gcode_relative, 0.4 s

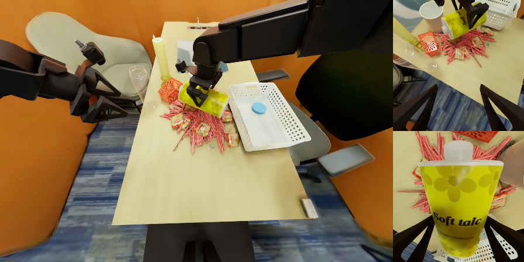R 565 -17 112, -1 -1 -100, 87 -50 -1, 89. L 464 226 187, 29 -55 -79, -88 -47 1, 81. Base. Camera 221 24 443, 51 -2 -86, -2 -100 1

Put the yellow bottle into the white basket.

T1 G91 G1 X-13.4 Y-42.1 Z11.6 A0.3 B0.4 C-10.4 S78.0
T2 G91 G1 X0.0 Y0.0 Z0.0 A0.0 B0.0 C0.0 S81.6
